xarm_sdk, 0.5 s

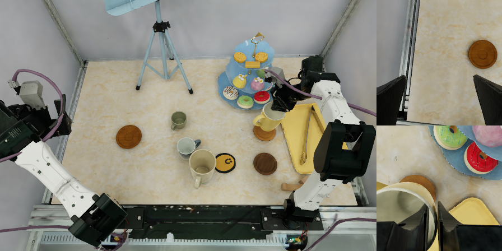R 388 -276 130, 36 53 -77, 83 -56 0, 10. L 228 446 292, 80 7 -59, 10 -100 1, 89. Camera -160 12 950, 49 4 -87, 1 -100 -4
right.set_servo_cartesian([387.6, -275.7, 129.8, -179.8, -39.8, 56.0])
right.set_gripper_position(92)
left.set_servo_cartesian([227.5, 446.3, 291.6, 179.2, -53.9, 6.3])
left.set_gripper_position(843)

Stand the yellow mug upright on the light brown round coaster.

right.set_servo_cartesian([386.5, -268.2, 114.7, -179.2, -41.1, 57.9])
right.set_gripper_position(0)
left.set_servo_cartesian([227.5, 446.4, 291.7, 179.3, -54.0, 6.3])
left.set_gripper_position(850)
